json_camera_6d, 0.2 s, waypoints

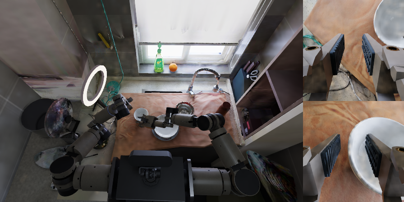R -97 143 1278, -65 -2 76, 36 -89 28, 32. L -164 33 1245, 7 16 98, 63 76 -17, 23. Camera 1238, -2 -50 -87
{"right": {"position": [-0.097, 0.143, 1.278], "rotation": [-0.670, -0.455, -0.586, 0.357, -0.890, 0.282], "gripper": 0.032}, "left": {"position": [-0.164, 0.033, 1.245], "rotation": [0.771, -0.635, 0.049, 0.633, 0.756, -0.170], "gripper": 0.023}}

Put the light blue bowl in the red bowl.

{"right": {"position": [-0.098, 0.142, 1.278], "rotation": [-0.668, -0.461, -0.584, 0.366, -0.887, 0.282], "gripper": 0.000}, "left": {"position": [-0.164, 0.033, 1.245], "rotation": [0.771, -0.635, 0.049, 0.633, 0.755, -0.169], "gripper": 0.024}}
